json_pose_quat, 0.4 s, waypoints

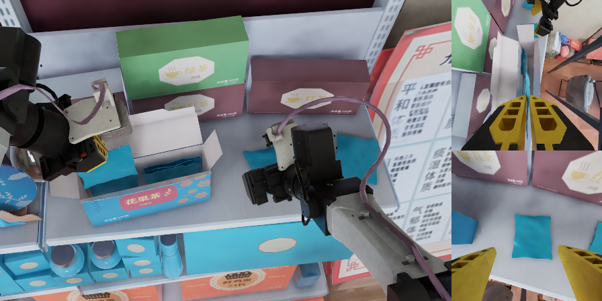R 419 -191 60, 63 15 -76, 25 -97 1, 94. L 392 104 235, 15 -51 -85, -98 -18 -7, 4. Camera 15 -4 856, 50 -11 -86, -14 -99 4
{"right": {"position": [0.419, -0.191, 0.060], "rotation": [0.039, -0.932, -0.118, -0.341], "gripper": 0.094}, "left": {"position": [0.392, 0.104, 0.235], "rotation": [0.148, 0.731, -0.624, 0.232], "gripper": 0.004}}

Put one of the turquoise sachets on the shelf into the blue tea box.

{"right": {"position": [0.426, -0.202, 0.046], "rotation": [0.029, -0.946, -0.083, -0.311]}, "left": {"position": [0.389, 0.108, 0.230], "rotation": [0.126, 0.715, -0.649, 0.230], "gripper": 0.000}}
